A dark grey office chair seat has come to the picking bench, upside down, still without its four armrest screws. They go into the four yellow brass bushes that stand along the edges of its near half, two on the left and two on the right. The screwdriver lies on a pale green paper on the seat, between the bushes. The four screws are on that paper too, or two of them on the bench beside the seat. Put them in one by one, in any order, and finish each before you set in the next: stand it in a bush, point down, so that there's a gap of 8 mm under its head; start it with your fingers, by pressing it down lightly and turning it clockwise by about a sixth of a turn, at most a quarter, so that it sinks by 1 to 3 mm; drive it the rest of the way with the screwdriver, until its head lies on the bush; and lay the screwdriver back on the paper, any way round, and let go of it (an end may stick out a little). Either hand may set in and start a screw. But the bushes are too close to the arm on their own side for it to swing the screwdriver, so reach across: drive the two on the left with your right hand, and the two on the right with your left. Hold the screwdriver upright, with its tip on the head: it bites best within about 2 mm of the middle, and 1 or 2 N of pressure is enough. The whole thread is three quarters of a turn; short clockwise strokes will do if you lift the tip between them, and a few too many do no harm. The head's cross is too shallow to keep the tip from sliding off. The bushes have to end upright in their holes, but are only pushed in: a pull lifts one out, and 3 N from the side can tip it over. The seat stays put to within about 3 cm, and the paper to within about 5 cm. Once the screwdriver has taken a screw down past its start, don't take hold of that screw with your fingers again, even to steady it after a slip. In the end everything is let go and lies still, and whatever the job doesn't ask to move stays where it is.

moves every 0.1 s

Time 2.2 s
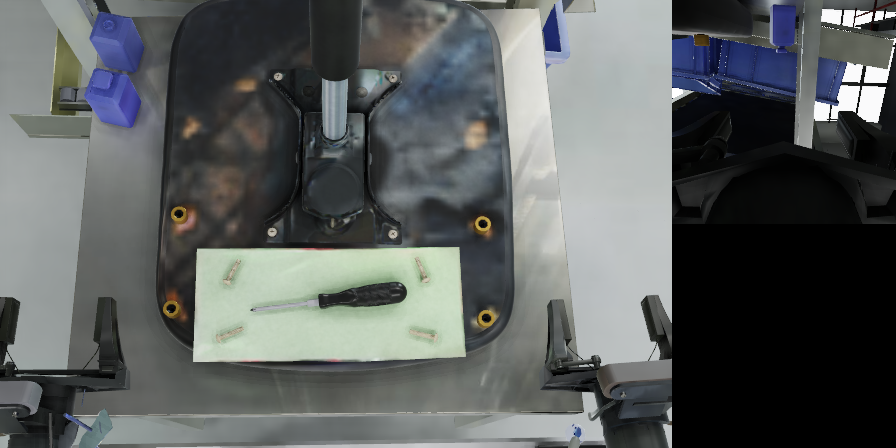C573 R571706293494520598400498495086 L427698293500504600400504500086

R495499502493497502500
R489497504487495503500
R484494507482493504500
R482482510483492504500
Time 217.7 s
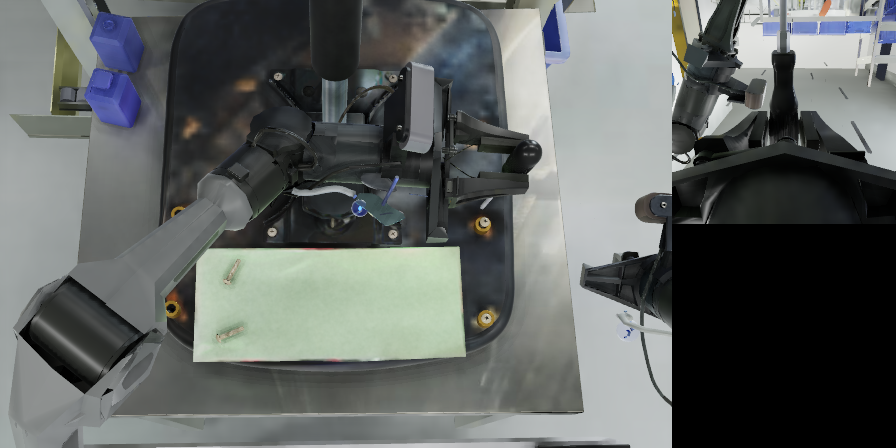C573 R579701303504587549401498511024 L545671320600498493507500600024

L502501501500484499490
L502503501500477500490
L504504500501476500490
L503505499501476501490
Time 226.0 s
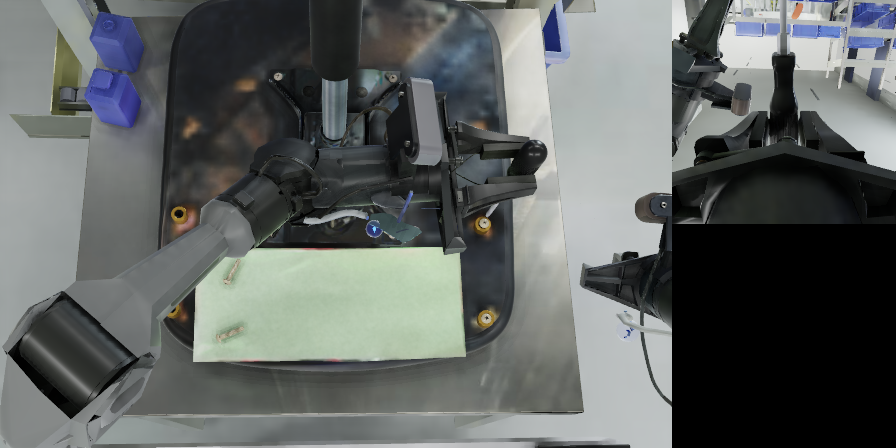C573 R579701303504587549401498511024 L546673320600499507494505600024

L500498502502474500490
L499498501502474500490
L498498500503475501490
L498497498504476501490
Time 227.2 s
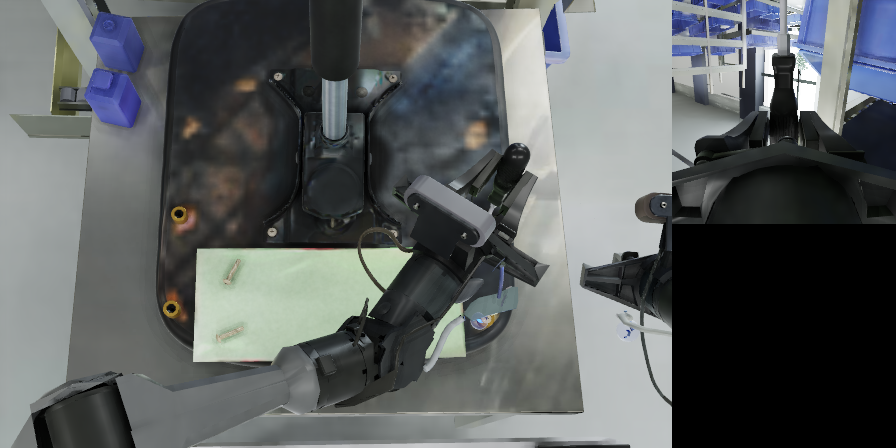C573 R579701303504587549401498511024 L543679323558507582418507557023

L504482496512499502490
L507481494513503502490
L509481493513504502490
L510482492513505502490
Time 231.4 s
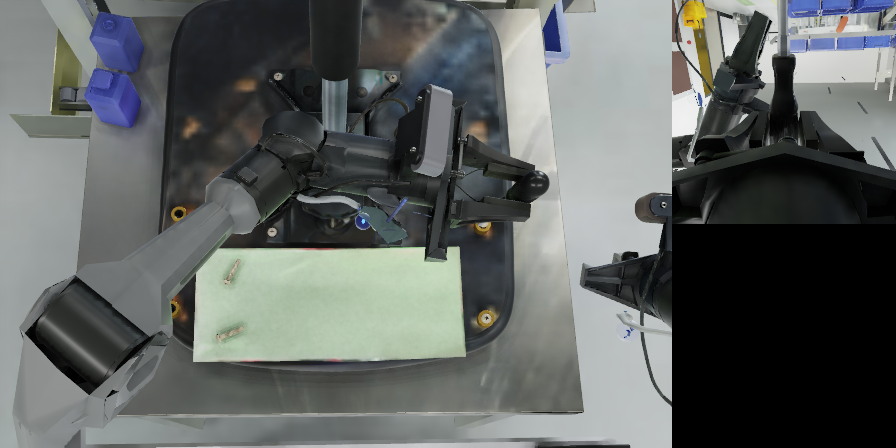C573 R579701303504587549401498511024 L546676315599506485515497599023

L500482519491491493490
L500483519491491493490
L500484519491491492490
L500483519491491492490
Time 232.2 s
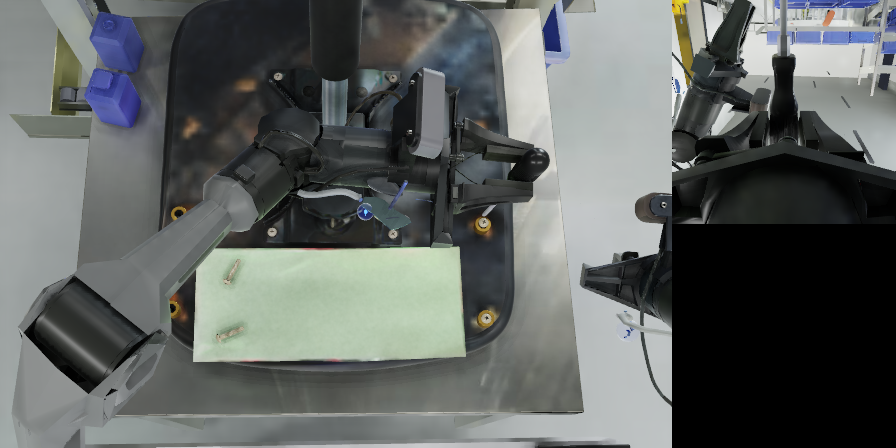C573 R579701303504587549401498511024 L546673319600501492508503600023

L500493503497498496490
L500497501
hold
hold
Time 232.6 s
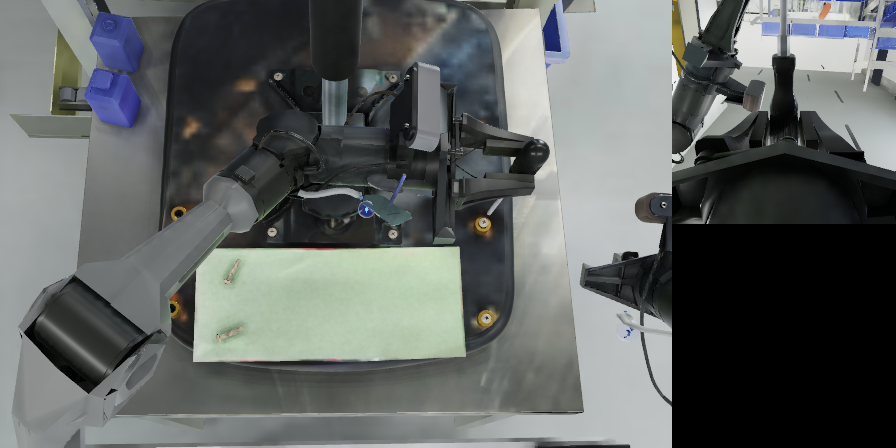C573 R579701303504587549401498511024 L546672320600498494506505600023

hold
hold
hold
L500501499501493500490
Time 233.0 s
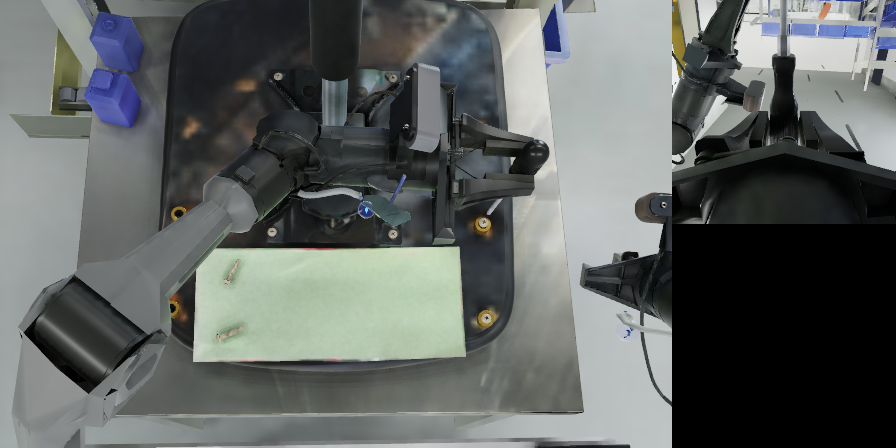C573 R579701303504587549401498511024 L546673320600498494506505600023

L500502500501484500490
L500502500502478500490
L501498498503476500490
L501496497503476499490
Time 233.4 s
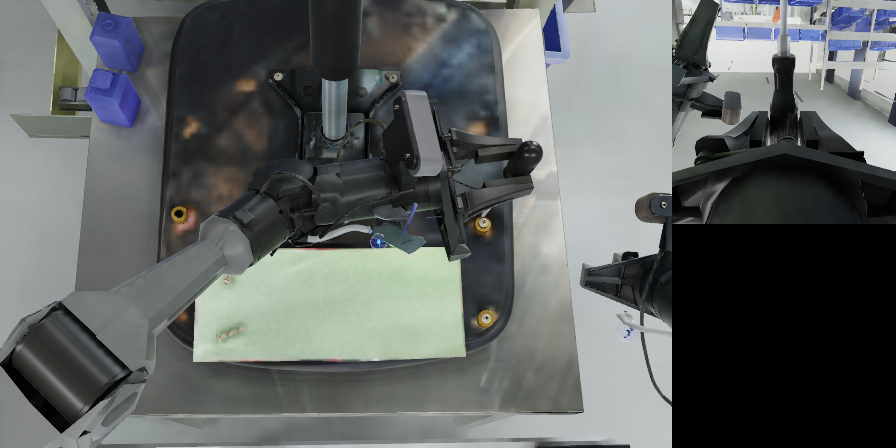C573 R579701303504587549401498511024 L545676321598501520480504598023

L500495497503476499490
L500495496504477499490
L501494495505477499490
L502491493506486499490
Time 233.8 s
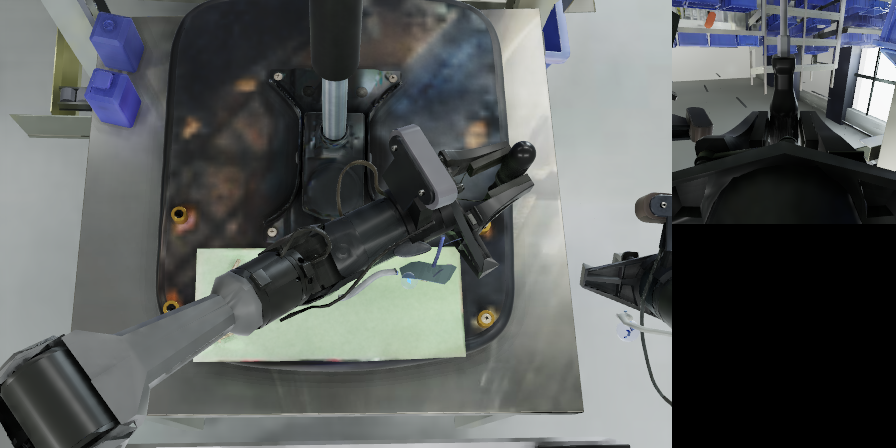C573 R579701303504587549401498511024 L544679323588504548452504588023

L503487492507495498490
L503485492507502497490
L505484490508504497490
L506484489508505497490
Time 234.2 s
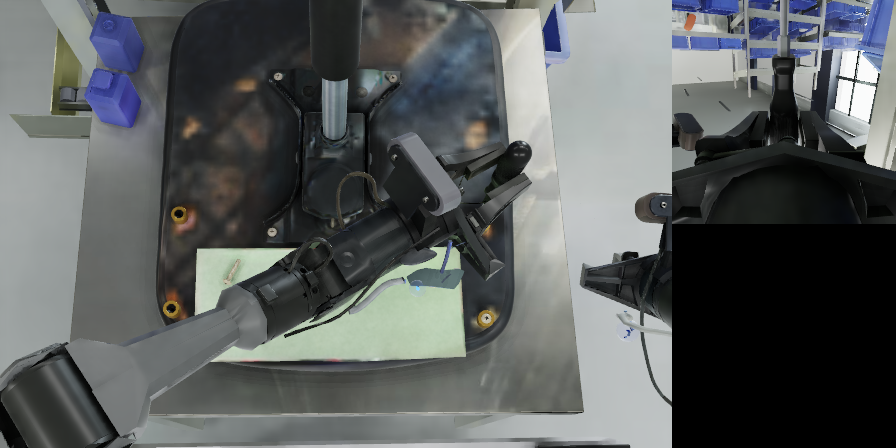C573 R579701303504587549401498511024 L544680323585506553447505585023

L506482489509505497490
L506483490508505497490
L505485491507504497490
L503488494505503497490
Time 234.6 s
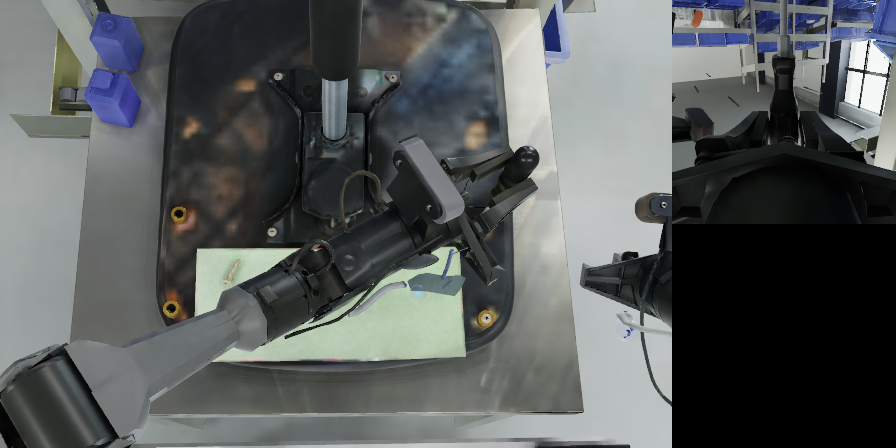C573 R579701303504587549401498511024 L545677321587502550450501587023

L502492498502501498490
L501496500
hold
hold
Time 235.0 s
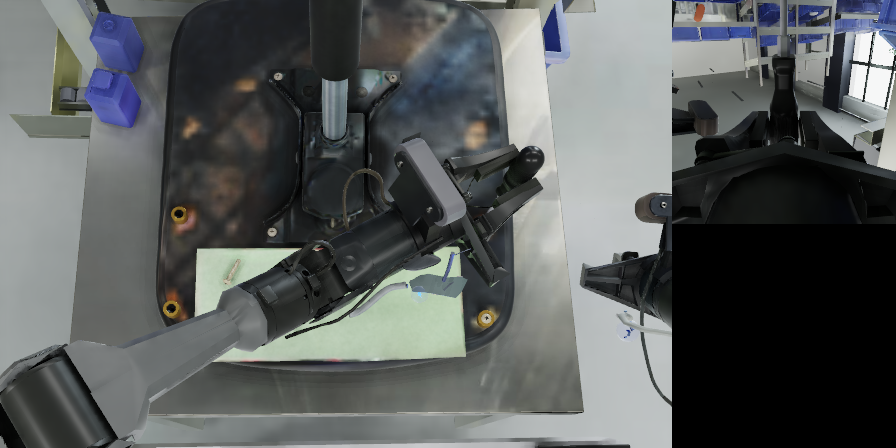C573 R579701303504587549401498511024 L546675321587499549451500587023

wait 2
L500505501
L500509500
L500519501499500502490
L500530501497500505490
L500536501497507508490
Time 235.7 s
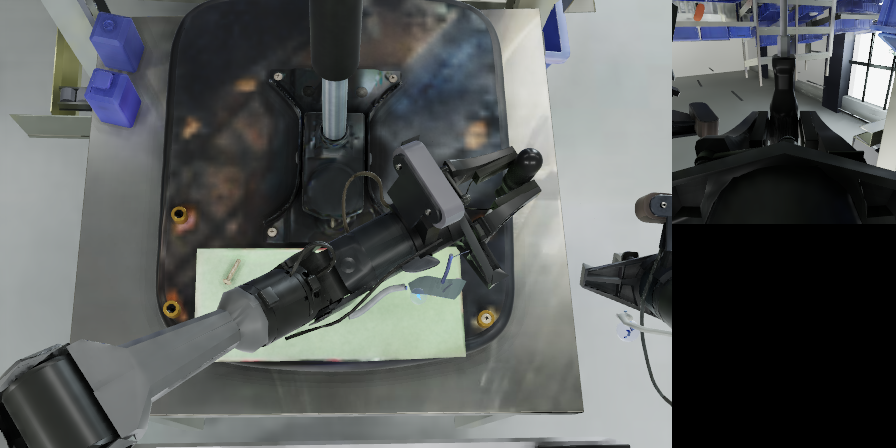C573 R579701303504587549401498511024 L546677320588499548452500588023

L500539502497515510490
L501533501497522508490
L501531501497524507490
L500530501496524507490
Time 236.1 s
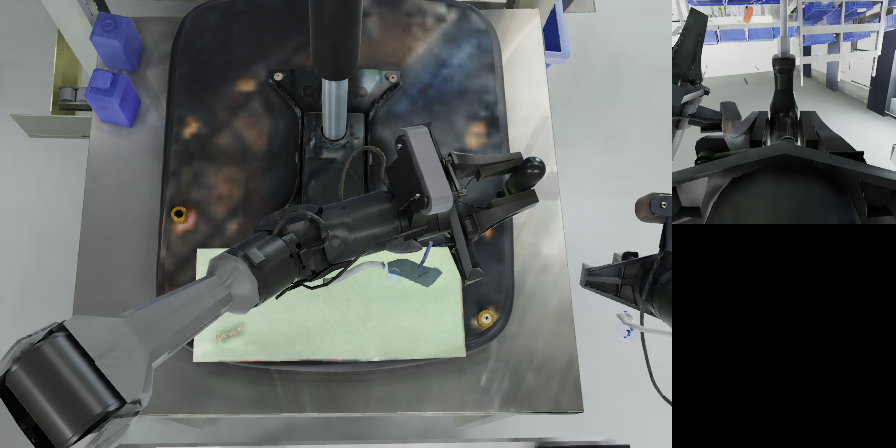C573 R579701303504587549401498511024 L546677318597499525475496597023

L500529501496524507490
L499529503495523507490
L499528504494522507490
L498512506493513503490
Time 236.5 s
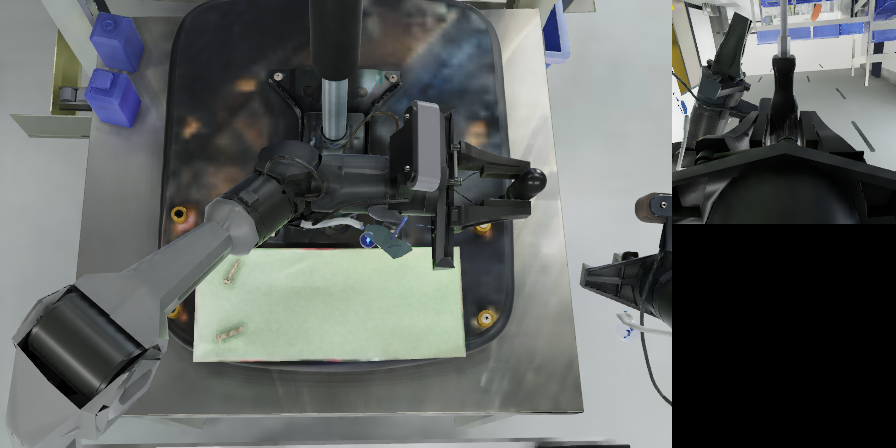C573 R579701303504587549401498511024 L546678316600500494506493600023

L498495508492505499490
L500495513492489498490
L501495518493478497490
L501498521493470498490
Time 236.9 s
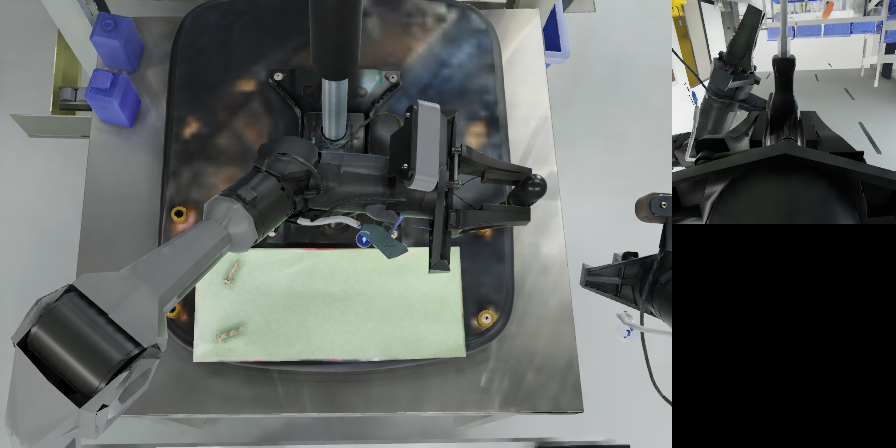C573 R579701303504587549401498511024 L546676314600499495505496600023

L500499523494466499490
L498503523494465499490
L496506522494466500490
L495509521494467501490
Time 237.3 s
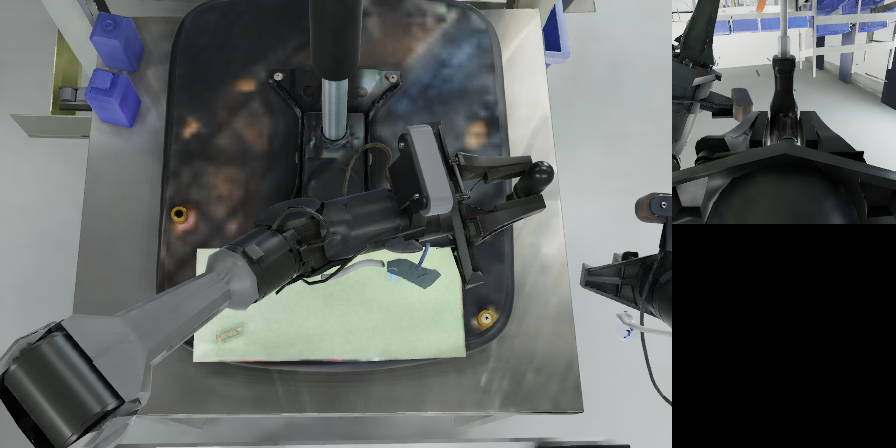C573 R579701303504587549401498511024 L547674317596495527473497596023

L494511519494468501490
L494514514495477502490
L494516510496487502490
L495524507495494505490
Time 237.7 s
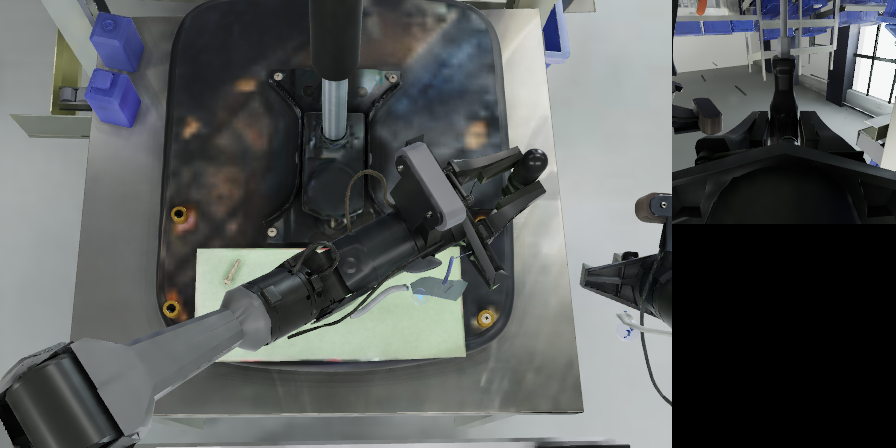C573 R579701303504587549401498511024 L546675320588496547453499588023

L497531504495498507490
L499535503496506509490
L499538502496515511490
L500533501497521509490
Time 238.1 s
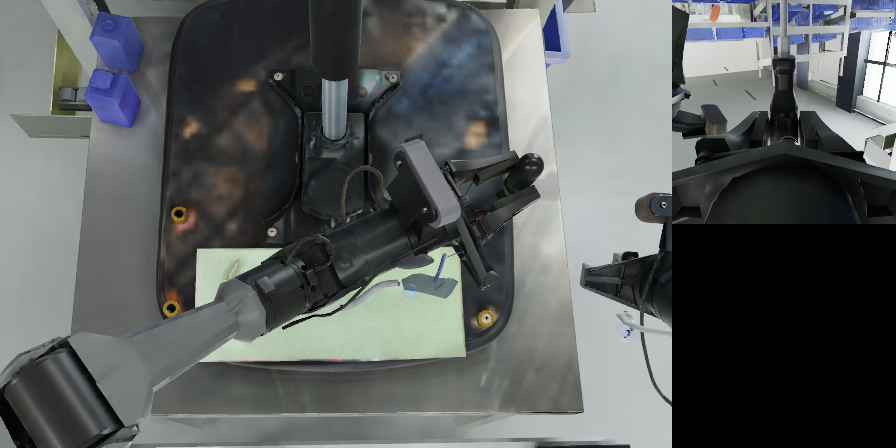C573 R579701303504587549401498511024 L546678319592499539460498592023

L500530501497524508490
L500529501496524508490
L500528502496524507490
L499528503495523507490
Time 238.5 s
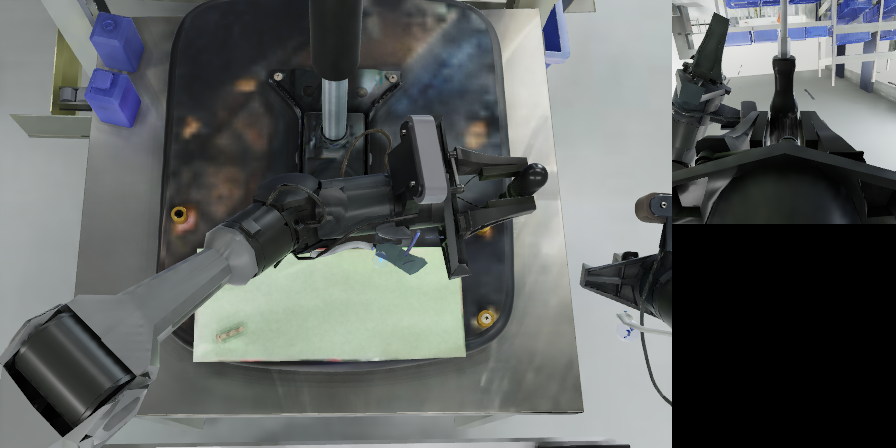C573 R579701303504587549401498511024 L547678317600500509491494599023

L498527504494522507490
L498510506493513502490
L498494509492504498490
L499490514491497498490
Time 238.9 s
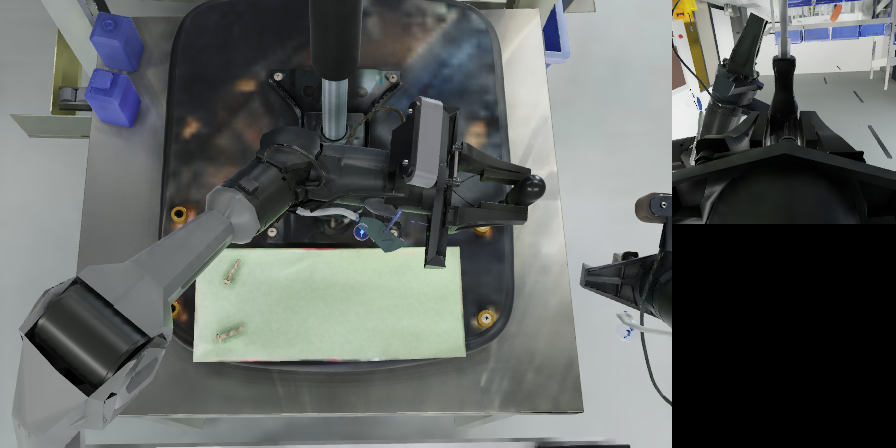C573 R579701303504587549401498511024 L546677314599501487513495599023

L500488518490494499490
L500487522490493500490
L500487523490493500490
L500491522492492500490
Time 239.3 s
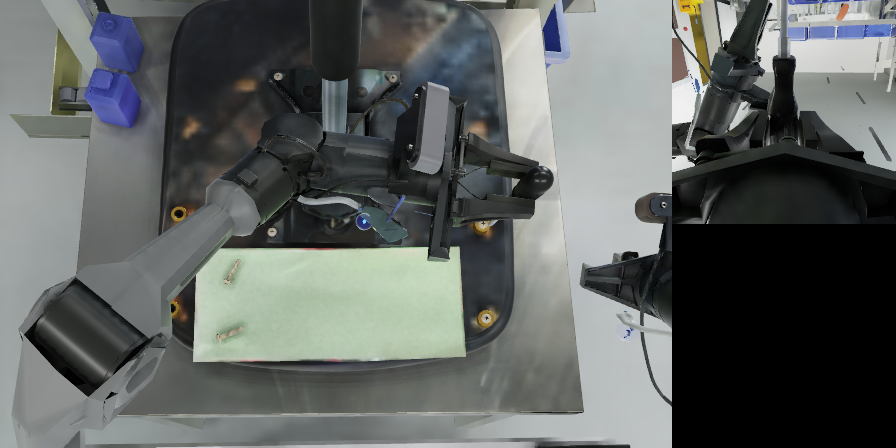C573 R579701303504587549401498511024 L546672314599500485515499599023

L500497521493492499490
L500501520493492499490
L500501520494491499490
L500501521494491499490
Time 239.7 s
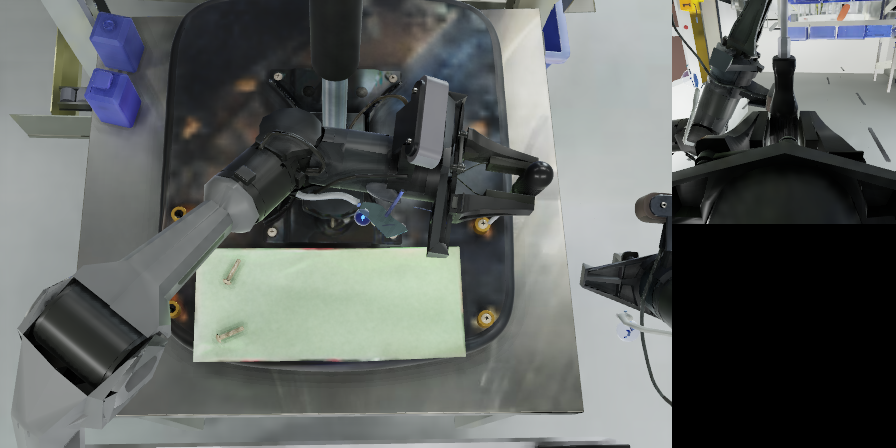C573 R579701303504587549401498511024 L546672315599500485515500599023

L500502521494491499490
L501502519494492499490
L501503515495493500490
L500504510497496501490
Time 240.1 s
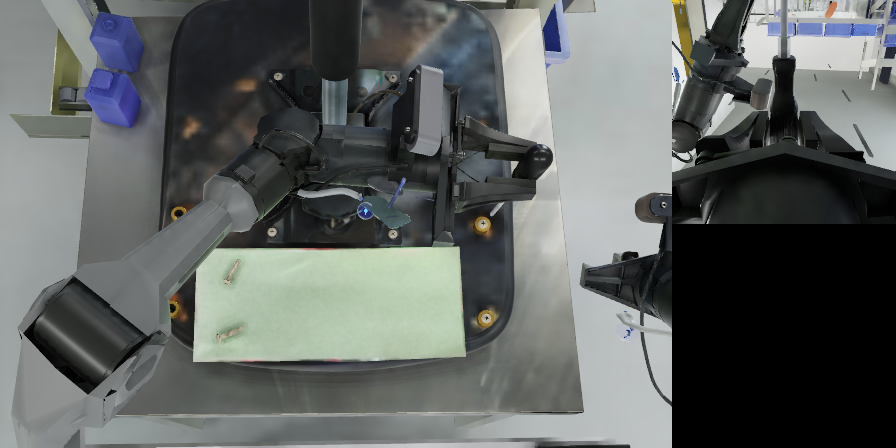C573 R579701303504587549401498511024 L546671319600498492508503600023

L500504505
L500502500
hold
hold
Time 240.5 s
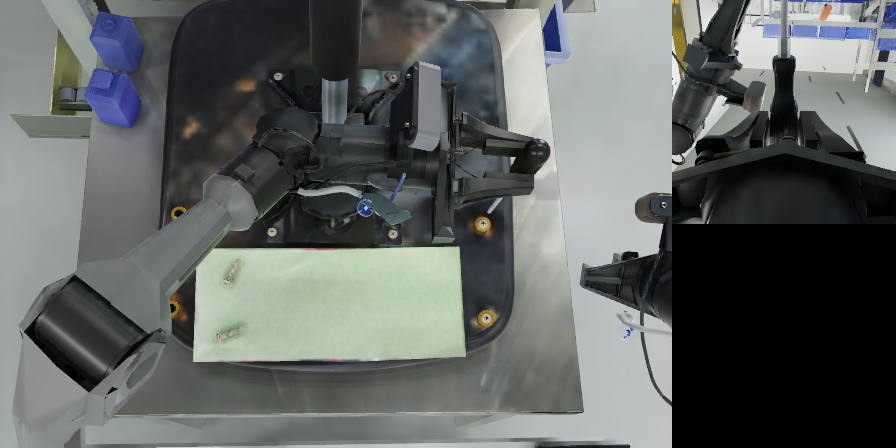C573 R579701303504587549401498511024 L546672320600499493507505600023

hold
L500502499501493500490
L500503499501485500490
L500503499502479500490
L500498497504478499490
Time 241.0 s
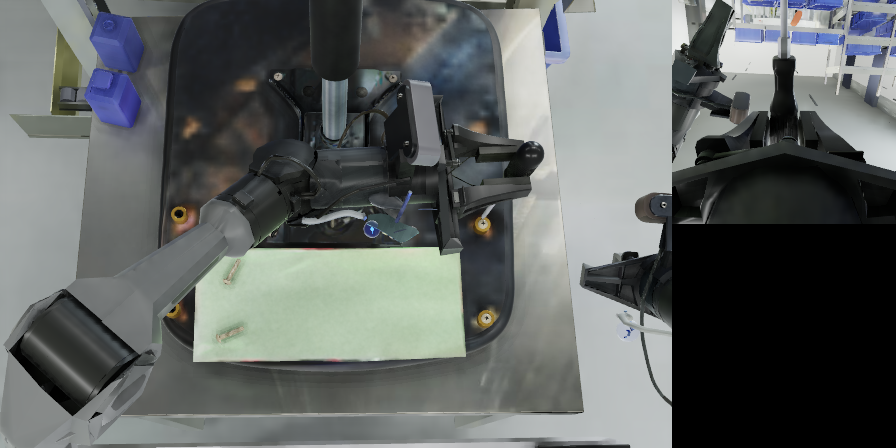C573 R579701303504587549401498511024 L546676321600501507493507600023

L500495496505478498490
L500494496505479498490
L500494495505479499490
L500493494506480499490
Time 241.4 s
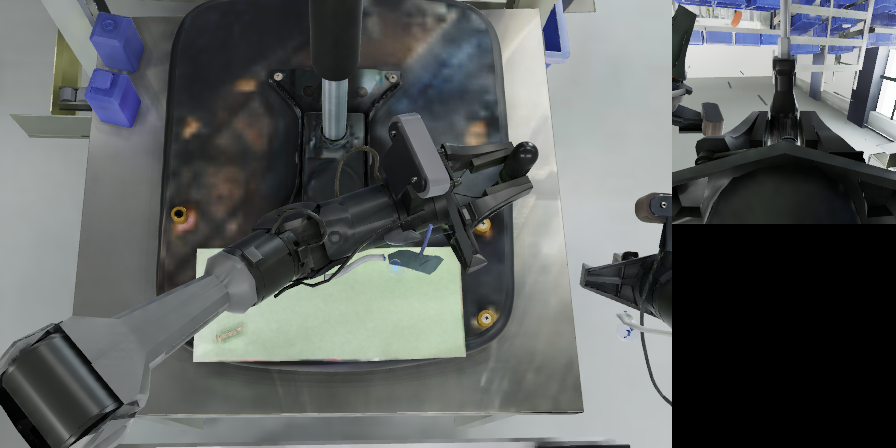C573 R579701303504587549401498511024 L545679322593503538462506592022

L501490492507488498490
L502487491507496498490
L503486491507502498490
L504486489508504498490
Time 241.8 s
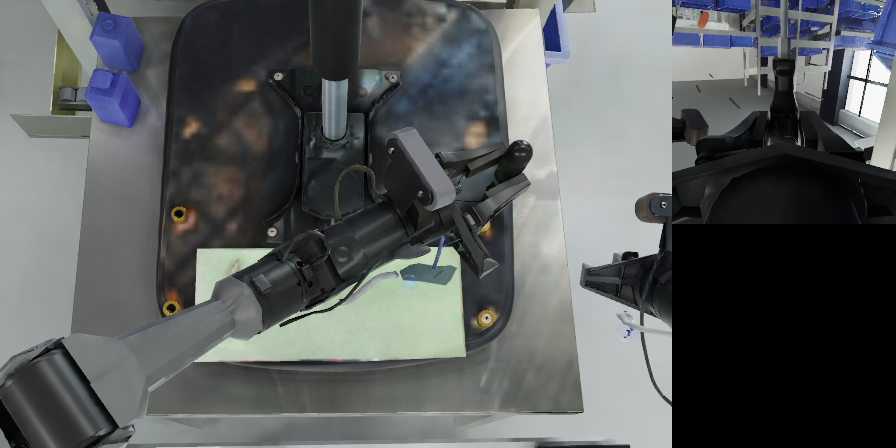C573 R579701303504587549401498511024 L544679323588505548452506587022

L505486488508505498490
L505486488509505498490
L505487489508505498490
L504487490506504497490
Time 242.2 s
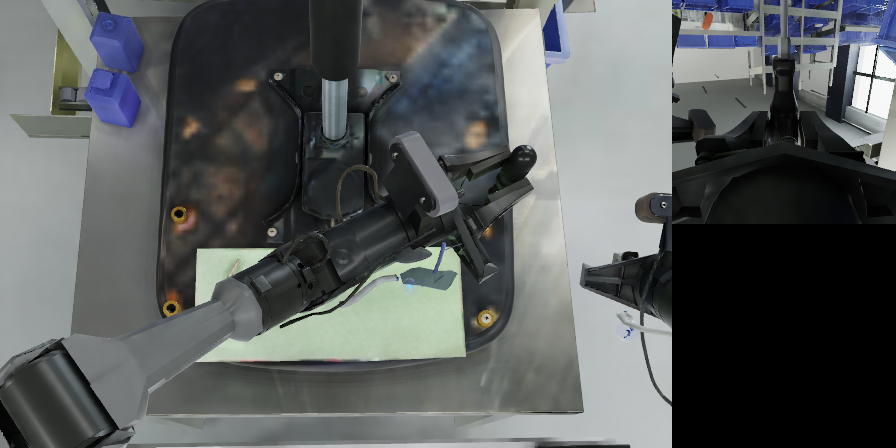C573 R579701303504587549401498511024 L544679322589504546454502589022

L503489493504503497490
L501493497502501498490
L500497500
hold
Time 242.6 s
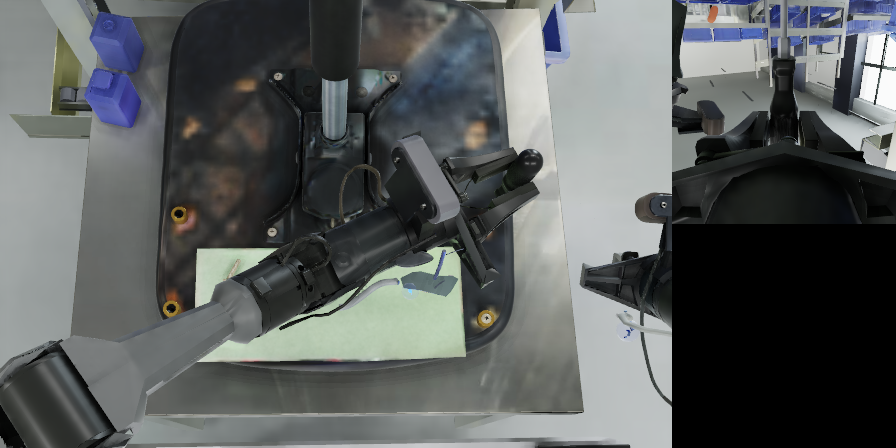C573 R579701303504587549401498511024 L545676320590500544456500590022

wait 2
L500504501
L501508501
L501518502498500502490
L501529503497499505490
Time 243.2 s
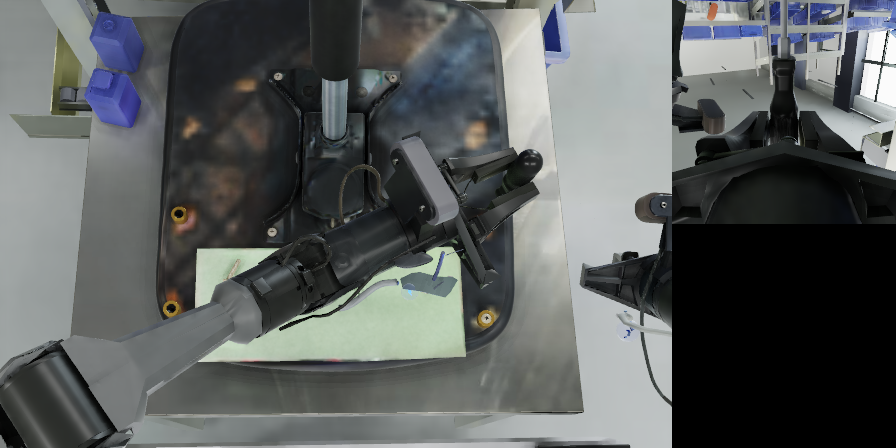C573 R579701303504587549401498511024 L545676320590499544456499590022

L501535503496506508490
L500536503496513509490
L501531502496519508490
L501529502496521508490
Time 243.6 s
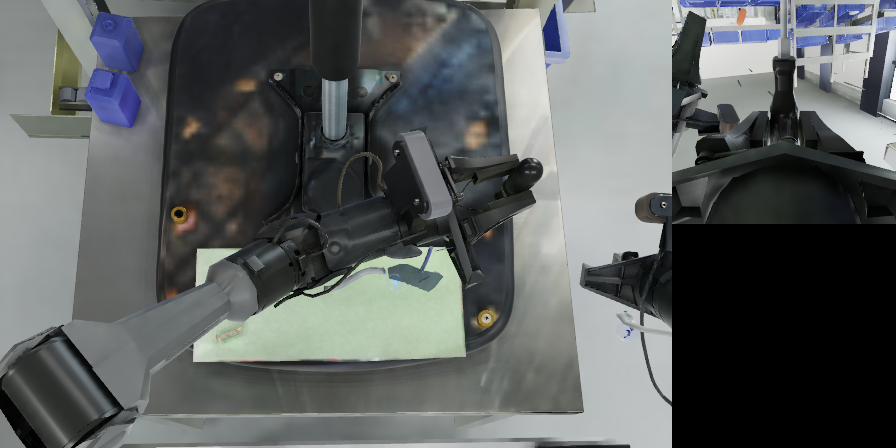C573 R579701303504587549401498511024 L546678318596500529471497596022

L501529502496522507490
L500528503495521507490
L500527504495520507490
L499526506494519507490
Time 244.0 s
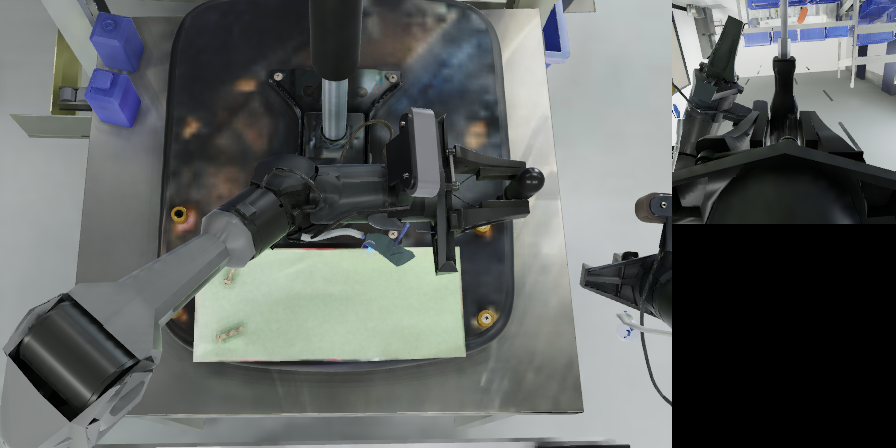C573 R579701303504587549401498511024 L546678316600501500500494600022

L499510508493511502490
L499494509492504498490
L501490514491497498490
L502487519491494499490
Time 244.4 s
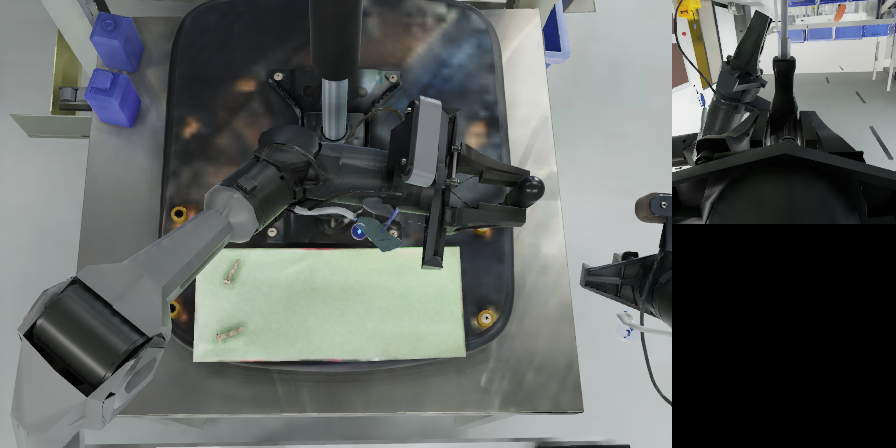C573 R579701303504587549401498511024 L546677314599501486514496599022

L502486522491493500490
L501486524490492500490
L501491523491492500490
L500496522493491500490
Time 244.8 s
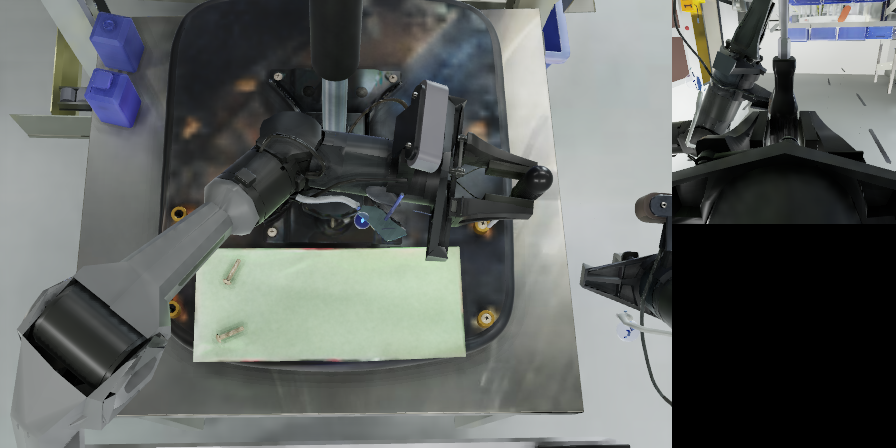C573 R579701303504587549401498511024 L546673314599501485515500599022

L500499521494491499490
L501500521494491499490
L501500521494491499490
L501500521494491499490
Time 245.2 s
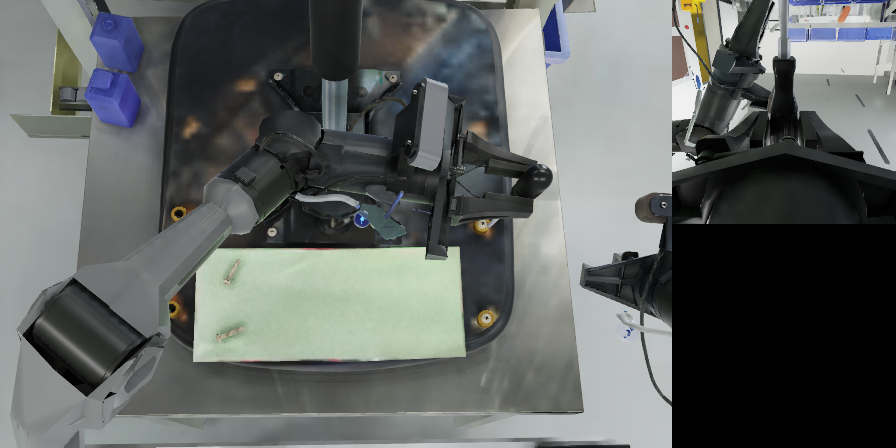C573 R579701303504587549401498511024 L546672314599501485515501599022

L501500520495491499490
L501502516496493500490
L501503510498496501490
L500504504
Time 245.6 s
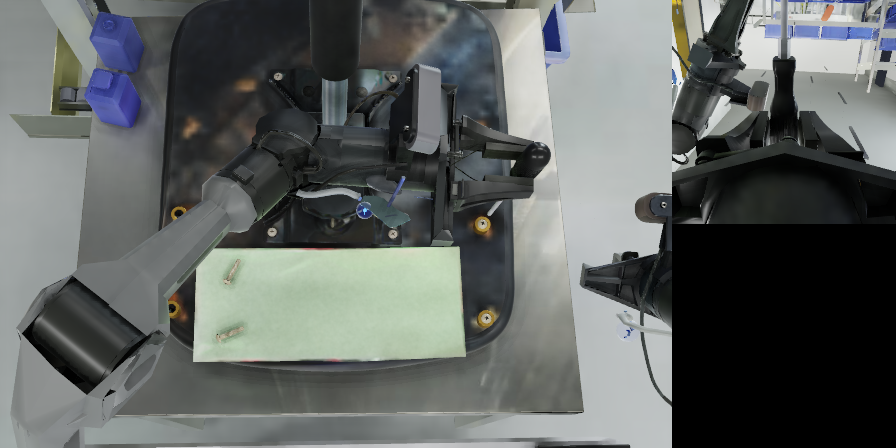C573 R579701303504587549401498511024 L546672319600499493507505600022

L500502501
hold
hold
hold
L500501499501493500490
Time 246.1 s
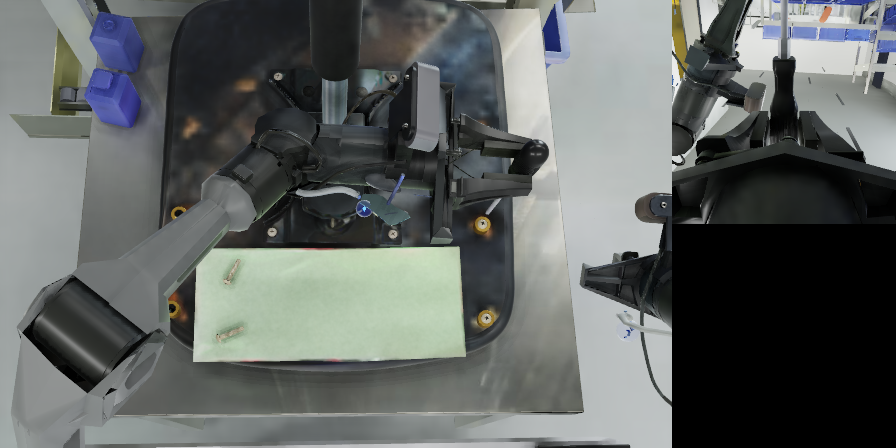C573 R579701303504587549401498511024 L546673320600500494506506600022

L500503499501485500490
L500503499502479499490
L500499497503478499490
L500496496504478498490
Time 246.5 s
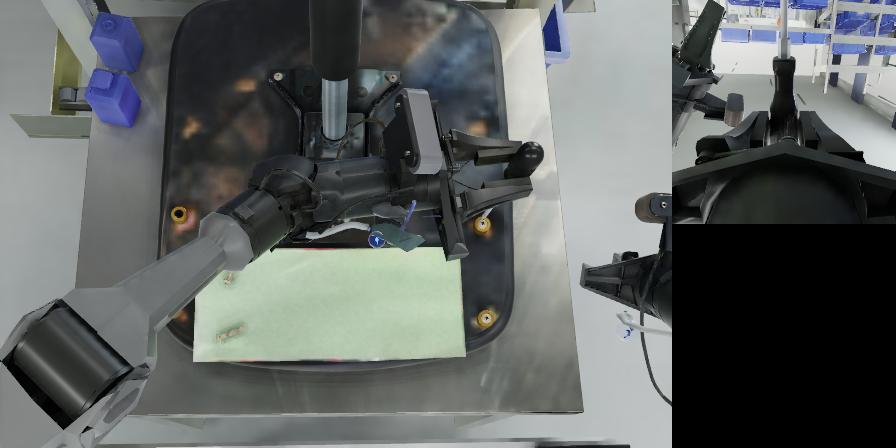C573 R579701303504587549401498511024 L546676321599501513486506599022

L499496496505478499490
L499496495505479499490
L499495493506480499490
L500492492506488498490
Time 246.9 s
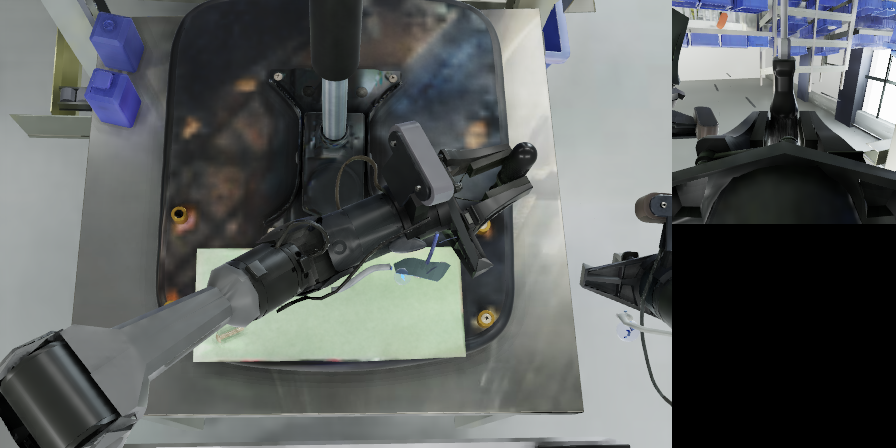C573 R579701303504587549401498511024 L544679322590504543457505590022

L501488491507496498490
L502486491507501497490
L503487489508504498490
L505486487508505498490
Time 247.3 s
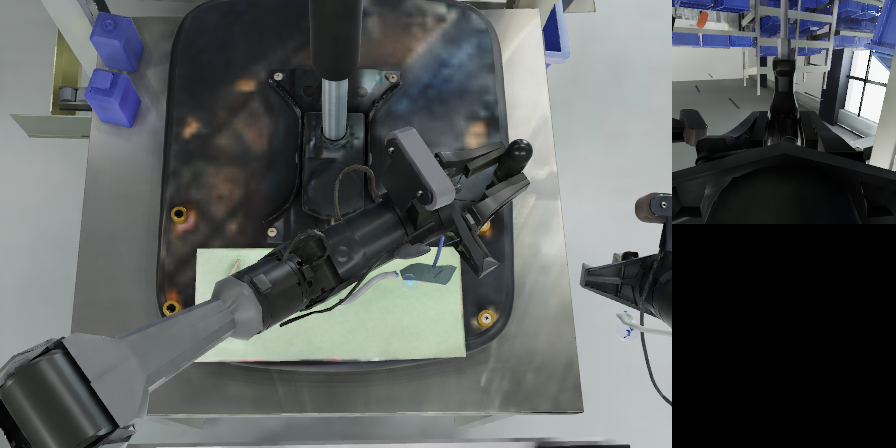C573 R579701303504587549401498511024 L544679323588504548452506587022

L505486487508505498490
L505487488507505498490
L503488491506504497490
L502491494504503498490
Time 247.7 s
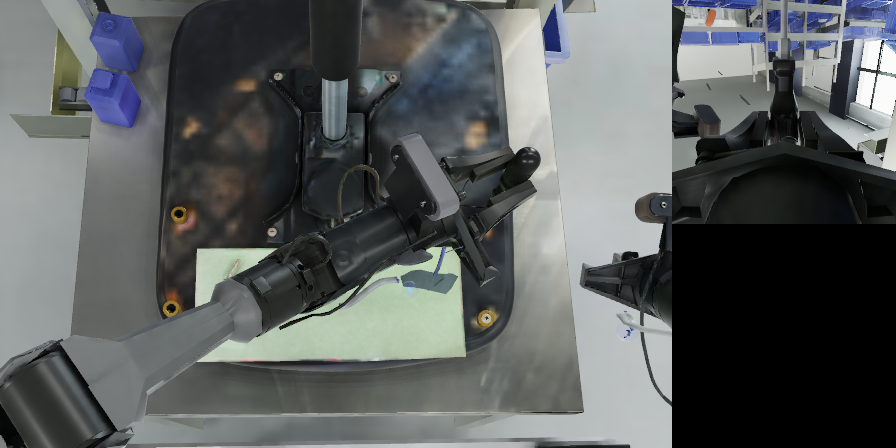C573 R579701303504587549401498511024 L545677320590501545455501590022

L501495497
hold
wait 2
L500504501
L500508501
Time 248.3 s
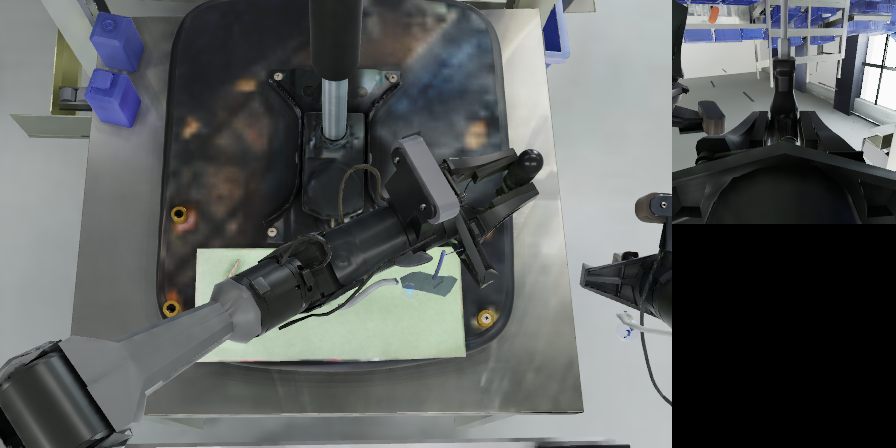C573 R579701303504587549401498511024 L545676320590500543457500590022

L500518502498499502490
L500529503497499505490
L500533504496505507490
L501535504496513508490
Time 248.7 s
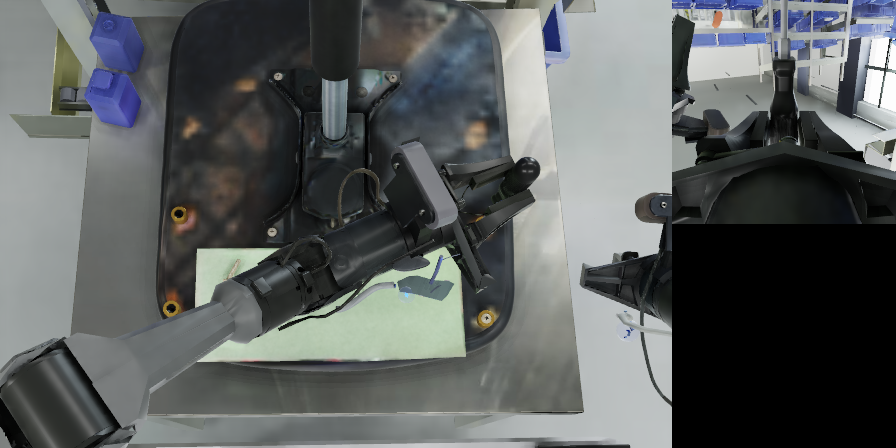C573 R579701303504587549401498511024 L545679319592501540460499592022

L501527503497519507490
L501525503497521506490
L501524502497521506490
L501524503496521506490
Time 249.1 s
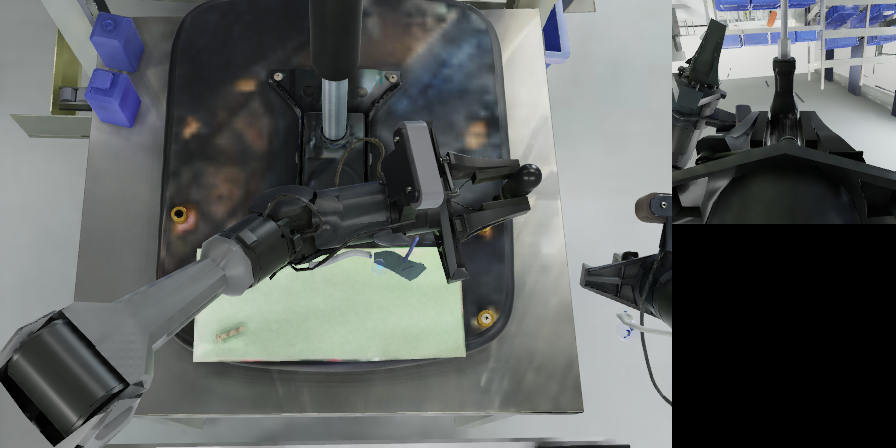C573 R579701303504587549401498511024 L545679317599501515485496599022

L500523505495520506490
L500523506495520506490
L500506507494512501490
L500490508493504497490
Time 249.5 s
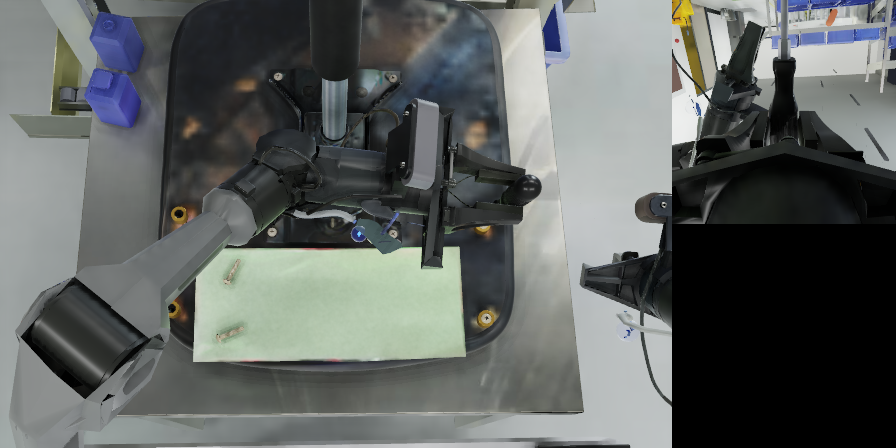C573 R579701303504587549401498511024 L545679314599503488512495599022

L501487513491497497490
L502484519491493498490
L502484523491492499490
L501484524491492500490
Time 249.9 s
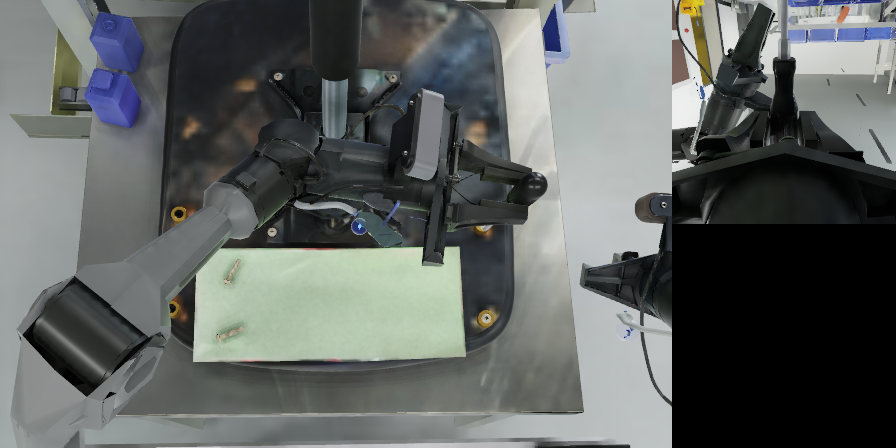C573 R579701303504587549401498511024 L546675314599501485515499599022

L501488524493491499490
L501493522494491499490
L501496522495491499490
L500497522495490499490
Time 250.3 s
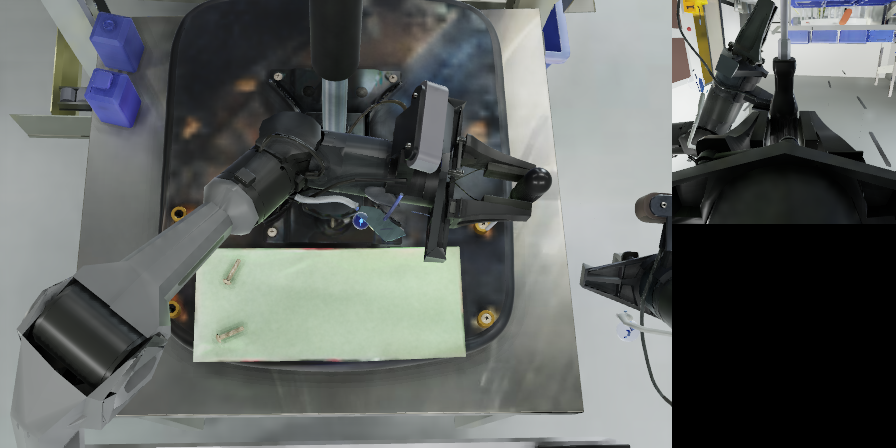C573 R579701303504587549401498511024 L546673314599502484516501599022

L500497522495490498490
L500498522495490498490
L501498521495491499490
L501501516496493500490
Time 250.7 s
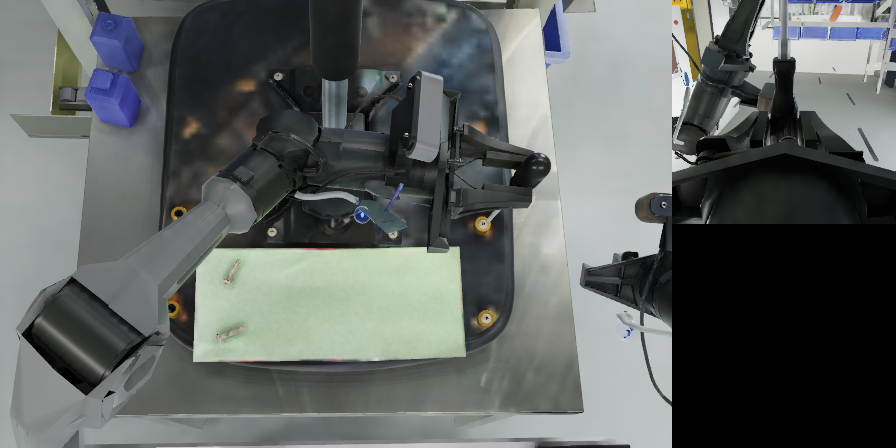C573 R579701303504587549401498511024 L546672317599500490510503599022

L501502510498496500490
L501502504
L500502501
L501502499
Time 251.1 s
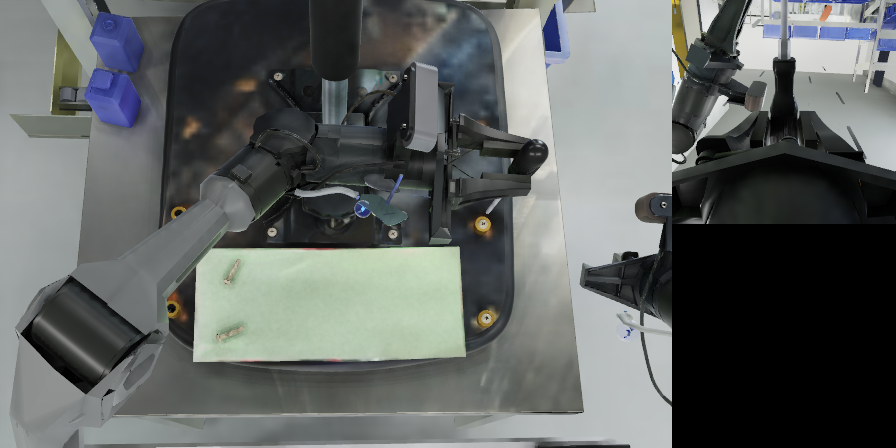C573 R579701303504587549401498511024 L545672320600499493507505600022

L501502499
L500502499
hold
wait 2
L500501499500493500490
